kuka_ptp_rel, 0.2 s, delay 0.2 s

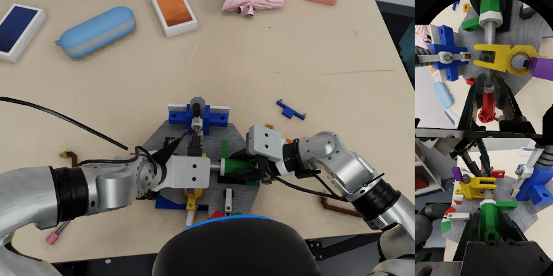R joints -37 -56 27 -9 38 29 55, 280 -54 103, 15 84 -51, 98 -18 0, 28. L joints -113 60 -109 -29 -56 37 -8, 295 50 106, 43 -34 -84, -86 15 -49, 16. Camera 37 23 696, 46 -5 -89, -11 -99 0

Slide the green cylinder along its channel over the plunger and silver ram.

R: PTP_REL {A1 -0.09, A2 -0.44, A3 0.17, A4 -0.08, A5 -0.02, A6 0.59, A7 -0.17}
R: GRIP(45.8)
L: PTP_REL {A1 -0.05, A2 0.07, A3 0.00, A4 -0.27, A5 -0.15, A6 0.14, A7 0.23}
L: GRIP(33.6)
